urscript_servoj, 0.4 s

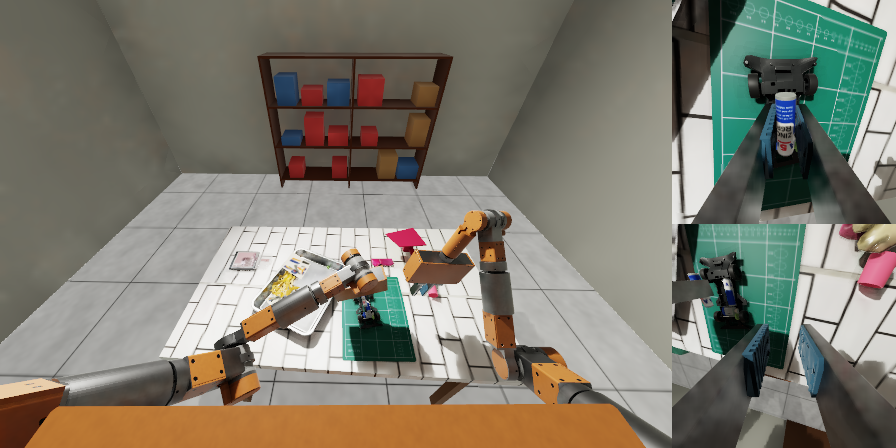R joints 135 -83 -93 -89 25 131 8, 447 -254 140, 1 20 -98, 10 -97 -20, 24. L joints -118 -115 149 -70 -7 90 -72, 473 -94 62, 21 -20 -96, 12 -97 22, 13. Torso joints 163. Base. Camera 58 0 753, 75 0 -66, 0 -100 0
servoj([2.3505, -1.4551, -1.6177, -1.5476, 0.4298, 2.2824, 0.1410]) # right
rq_move(187) # right
servoj([-2.0654, -2.0130, 2.6060, -1.2261, -0.1154, 1.5655, -1.2646]) # left
rq_move(217) # left
set_torso([0.163])
set_base([0.000, 0.000, 0.0000])

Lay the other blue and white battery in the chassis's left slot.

rq_move(190) # right
servoj([-2.0447, -2.0137, 2.6017, -1.2217, -0.0754, 1.5456, -1.2538]) # left
rq_move(235) # left
set_base([0.000, 0.000, -0.0001])
